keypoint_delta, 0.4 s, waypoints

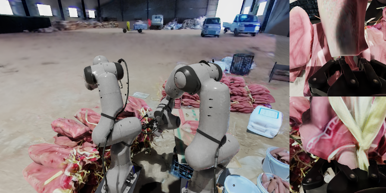R -28 727 918, -70 50 51, 68 26 69, 63. L -277 684 1086, 40 83 -38, -65 -3 -76, 32. Camera 883, 0 45 89, 100 0 0

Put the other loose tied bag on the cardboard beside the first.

R488465506496485502485486498 L528479487511490489517488495
